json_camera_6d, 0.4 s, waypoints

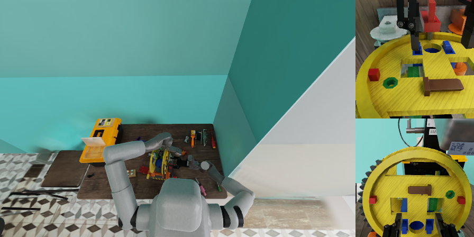R -50 343 1061, -99 -12 7, 14 -76 63, 52. L -149 295 1070, -27 61 75, -13 75 -65, 42. Camera 1192, -1 -64 -77
{"right": {"position": [-0.050, 0.343, 1.061], "rotation": [0.023, -0.636, -0.771, 0.138, -0.762, 0.633], "gripper": 0.052}, "left": {"position": [-0.149, 0.295, 1.070], "rotation": [0.955, 0.269, 0.123, -0.126, 0.746, -0.654], "gripper": 0.042}}

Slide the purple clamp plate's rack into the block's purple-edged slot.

{"right": {"position": [-0.050, 0.343, 1.061], "rotation": [0.023, -0.636, -0.771, 0.137, -0.762, 0.633], "gripper": 0.053}, "left": {"position": [-0.135, 0.252, 1.021], "rotation": [0.967, 0.221, 0.125, -0.092, 0.761, -0.642], "gripper": 0.042}}
